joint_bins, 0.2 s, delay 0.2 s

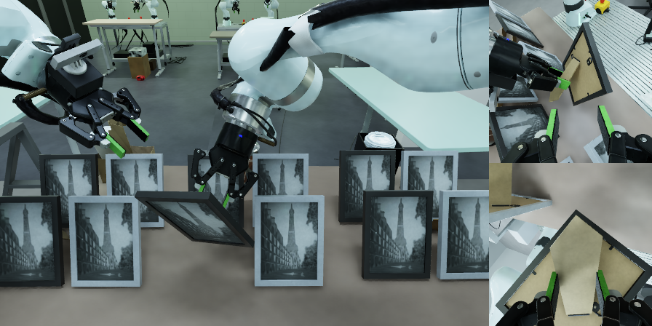R joints 30 21 12 -92 38 100 32, 360 115 192, -53 39 -75, -9 -91 -41, 49. L joints -35 -19 34 -121 -38 83 127, 382 250 319, -33 -71 -62, -85 51 -13, 53. Camera -68 47 565, 84 0 -54, 0 -100 0

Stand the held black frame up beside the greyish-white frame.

126 111 128 103 163 148 119 26 121 139 127 142 129 120 144 150
